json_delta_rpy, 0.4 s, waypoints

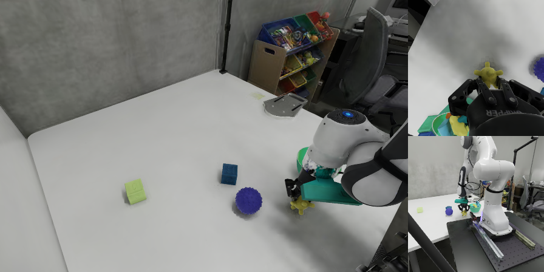R 455 70 37, -2 -1 -100, 60 80 -2, 39. Camera 286 531 643, 65 -36 -66, -48 -88 1

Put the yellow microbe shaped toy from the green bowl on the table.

{"arm": {"position": {"x": 1.1, "y": 3.4, "z": -2.6}, "rotation": {"roll": 0.2, "pitch": -1.1, "yaw": -0.5}, "grip": 0.89}}
